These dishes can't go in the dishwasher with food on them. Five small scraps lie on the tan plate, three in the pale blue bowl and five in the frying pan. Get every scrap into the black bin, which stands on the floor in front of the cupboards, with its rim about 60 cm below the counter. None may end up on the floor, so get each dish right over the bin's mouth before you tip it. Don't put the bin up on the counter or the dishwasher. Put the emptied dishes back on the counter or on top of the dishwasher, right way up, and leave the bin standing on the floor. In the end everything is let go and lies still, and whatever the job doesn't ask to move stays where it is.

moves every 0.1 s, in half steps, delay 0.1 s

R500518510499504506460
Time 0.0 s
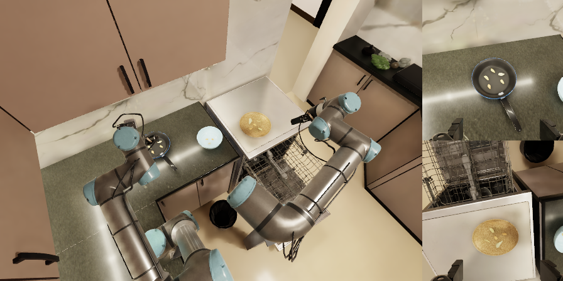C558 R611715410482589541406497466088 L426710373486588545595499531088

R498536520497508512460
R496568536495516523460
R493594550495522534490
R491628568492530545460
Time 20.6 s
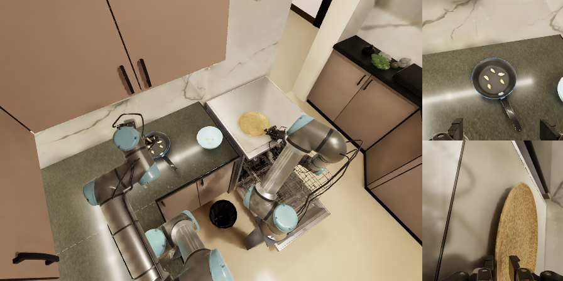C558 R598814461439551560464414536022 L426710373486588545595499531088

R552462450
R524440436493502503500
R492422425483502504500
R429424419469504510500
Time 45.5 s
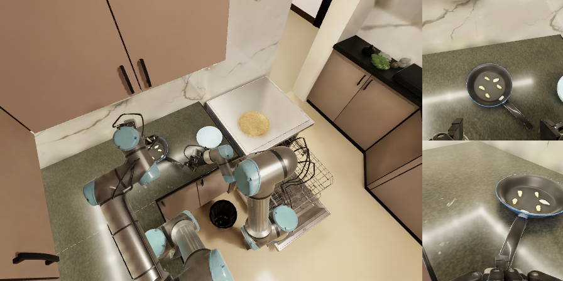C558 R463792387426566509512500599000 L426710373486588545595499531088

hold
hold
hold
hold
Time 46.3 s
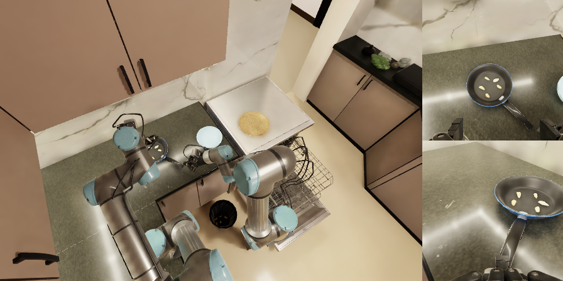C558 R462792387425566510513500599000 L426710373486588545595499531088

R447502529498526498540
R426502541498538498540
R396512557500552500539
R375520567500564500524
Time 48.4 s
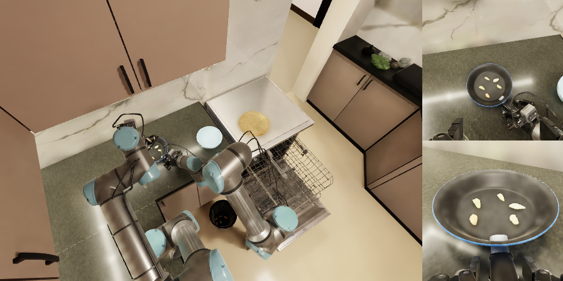C558 R430812405437565541555500584053 L426710373486588545595499531088

R500500498500490498460
R502500500500492498490
R502498502502494500461
R502496502502496500472
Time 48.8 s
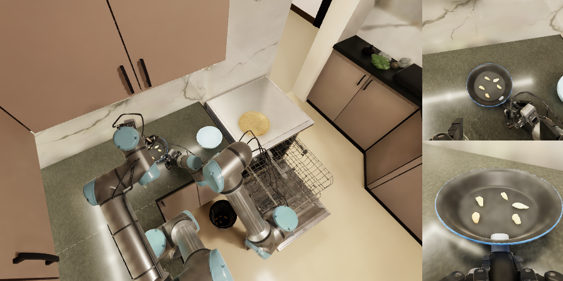C558 R430813405436566539552500586029 L426710373486588545595499531088

R500476502503498503472
R500456502503500507472
R509424496505496507490
R519398490504490509490
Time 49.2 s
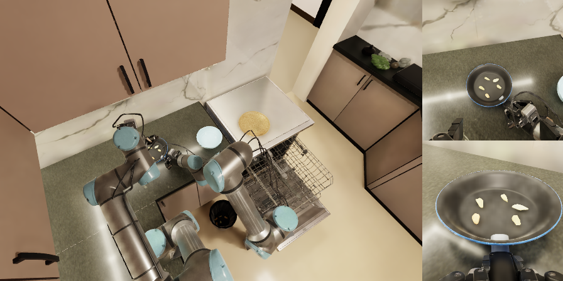C558 R430811405435565539550499586029 L426710373486588545595499531088

R556394469503468507490
R591398448501450504490
R629416426502432502490
R655432409500420502490
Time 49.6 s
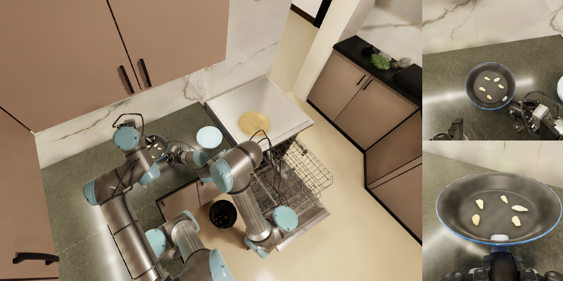C558 R436799402429563532540500592029 L426710373486588545595499531088

R667452399500418502490
R672468396500420502490
R668482397499428504490
R663492398499434504490
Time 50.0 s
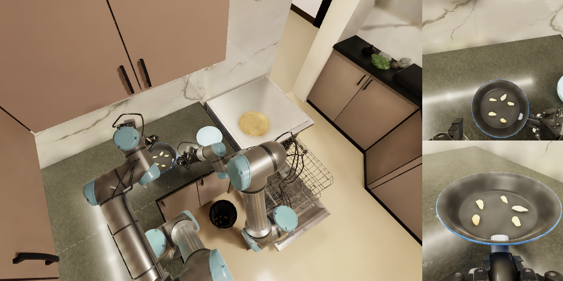C558 R453794392424564509511500599029 L426710373486588545595499531088

R658502401499440504490
R657510401499444504490
R660520402499446504490
R665528401499446504490
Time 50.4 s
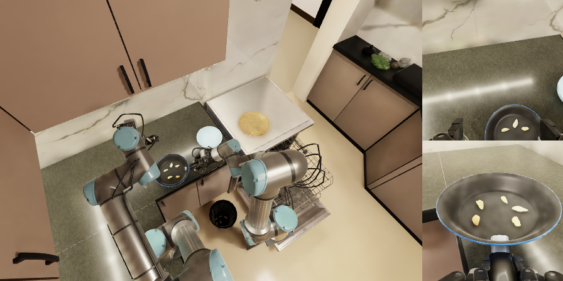C558 R475794380424563485481500598029 L426710373486588545595499531088

R673540398499446504490
R682548398500446502490
R687566403500448502490
R687580410498450502490
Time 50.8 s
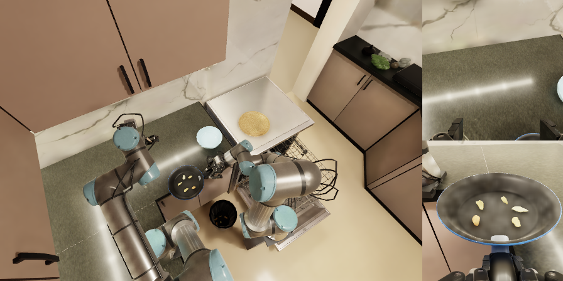C558 R493798370428563471462499592029 L426710373486588545595499531088

R683604429498456502490
R676622444498464502490
R663644466498474502490
R651660482498484502490
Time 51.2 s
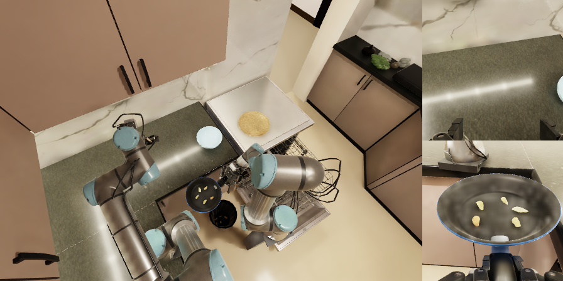C558 R518811360436563456443499582029 L426710373486588545595499531088

R633670498498492502490
R619674507
R597662513498502500490
R581648513
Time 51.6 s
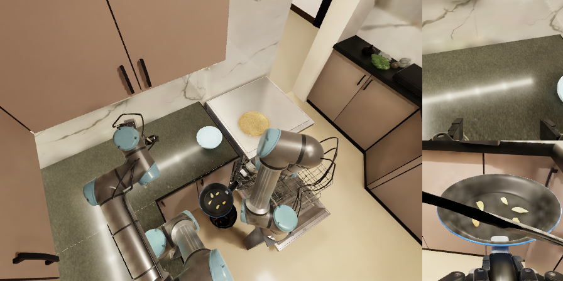C558 R535830360437562453439499579029 L426710373486588545595499531088

R561622513500506500490
R547600510
R529568506
R518544502
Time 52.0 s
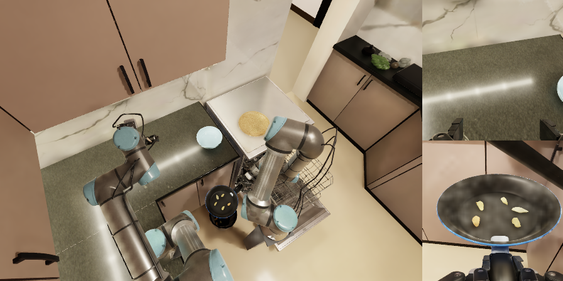C558 R543845362437562454441499580029 L426710373486588545595499531088

R510524500
R506512499
R502506498
R502504498
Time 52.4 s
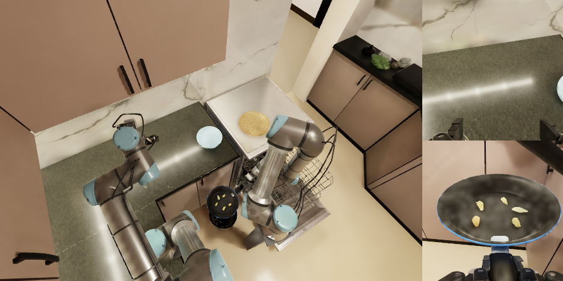C558 R545850362436562455441498581029 L426710373486588545595499531088

hold
hold
hold
hold
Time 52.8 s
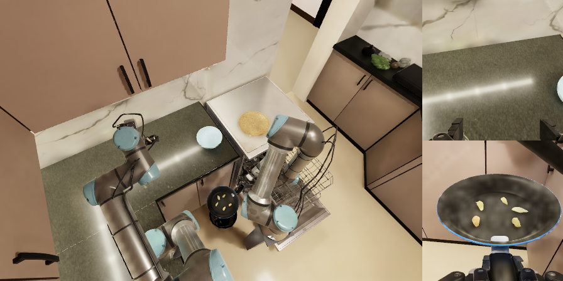C558 R545850362436562455441499581029 L426710373486588545595499531088

hold
R504518501501502496490
R509538504501502494490
R517572508504502489490
R524602511507504485490
R535638520516502473490
R543666528524502464490
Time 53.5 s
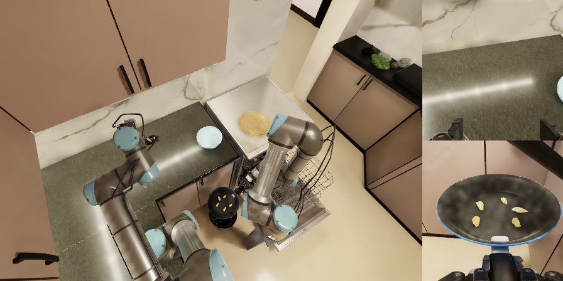C558 R547856363438565456442500581029 L426710373486588545595499531088

R551686538533500450490
R555700547541496441490
R554690553545496436490
R553678557547496434490
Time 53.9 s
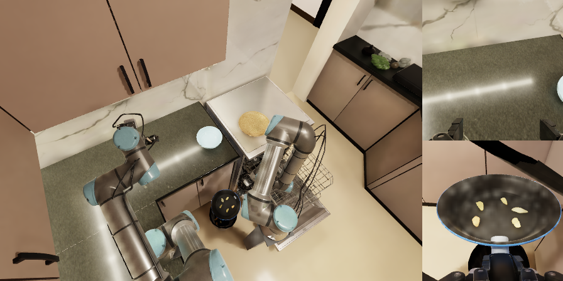C558 R553880367452581465442501582029 L426710373486588545595499531088

R548646551546498438490
R543618546543498444490
R537588539540502447490
R532564533538504449490
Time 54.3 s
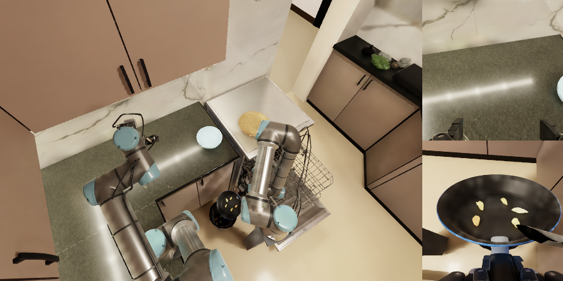C558 R559899373476595481441501581029 L426710373486588545595499531088

R524542522538508449490
R517524514537510451490
R504508501535510452490
R492496490533510452490
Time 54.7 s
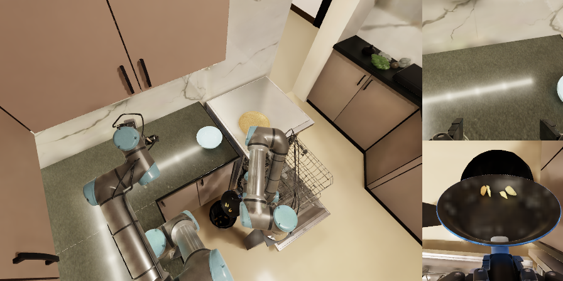C558 R563905376497600496444502583029 L426710373486588545595499531088

R478486479530510455490
R467482472527508459490
R460478467526508463490
R457478464524506466490
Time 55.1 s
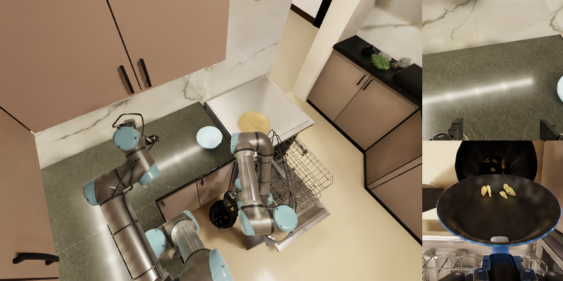C558 R561904374517598508448502585029 L426710373486588545595499531088

R453476463523506468490
R449476462521504468490
R446476464521504468490
R442474465521504468490
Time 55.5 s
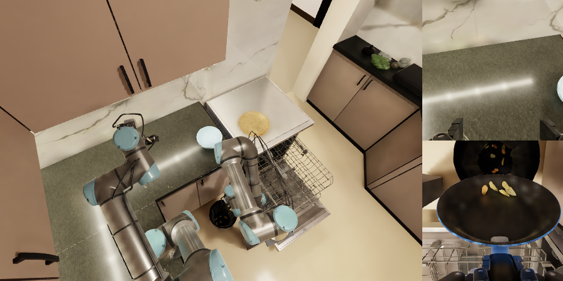C558 R555902369531594516450501587029 L426710373486588545595499531088

R438474464521502468490
R434472463522502466490
R426470462525502462490
R421468458525500458490
